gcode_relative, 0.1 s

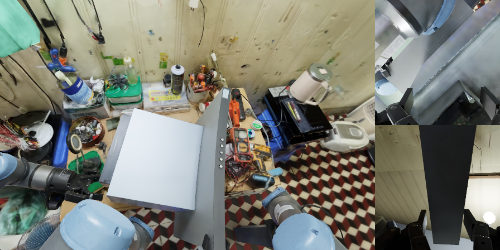R 72 43 414, 83 -42 38, 36 91 23, 52. L 279 350 279, -29 -93 -21, 73 -7 -68, 87. Camera 122 165 979, 46 -16 -87, -17 -98 9

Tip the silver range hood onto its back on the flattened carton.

T1 G91 G1 X0.7 Y3.2 Z-0.9 A-0.5 B0.4 C0.1 S52.1
T2 G91 G1 X0.8 Y2.0 Z-2.2 A-0.2 B0.1 C0.0 S87.2
